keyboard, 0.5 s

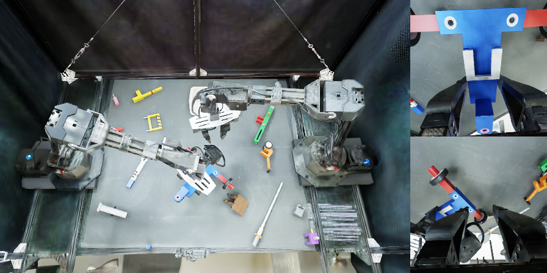R 49 803 359, 8 98 -18, 96 -3 27, 34. L -29 902 222, 1 100 0, 74 -1 -67, 44. Camera 974, 1 91 42, 100 -2 0

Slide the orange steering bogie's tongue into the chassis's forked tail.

R> d22 r14 s7 i2 e3 x5 L> d1 f2 s2 q4 x44
